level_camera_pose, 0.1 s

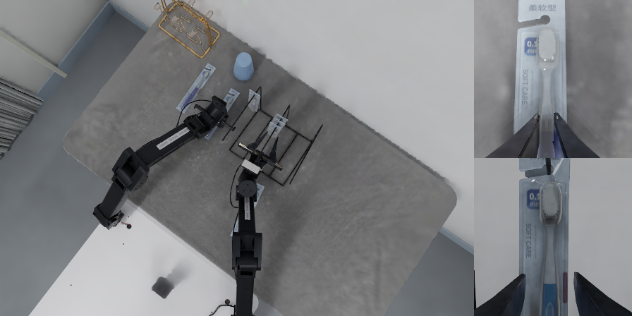R 110 1035 172, 46 -36 81, 86 -2 -50, 36. L -68 1198 295, 29 85 44, 84 0 -55, 9. Camera 1214, -1 100 10, 100 1 0
R527759293546464581586498450036 L483800324529585544584500445009

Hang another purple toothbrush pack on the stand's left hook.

R527759292546464581586498450036 L483800324529585544584500445000
